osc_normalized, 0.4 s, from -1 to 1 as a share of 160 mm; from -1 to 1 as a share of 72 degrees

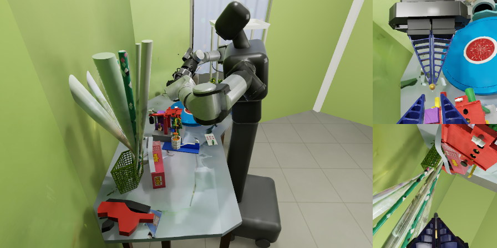R 352 -17 314, 26 86 -44, -87 1 -50, 4. L 339 25 336, 24 -87 -44, -86 1 -50, 20. Camera 58 1124 886, 17 -81 -57, -98 -20 0

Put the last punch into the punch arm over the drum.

[0.000, 0.000, 0.000, 0.000, 0.000, 0.000, 1.00, 0.005, -0.030, -0.015, 0.000, 0.000, 0.000, 0.61]
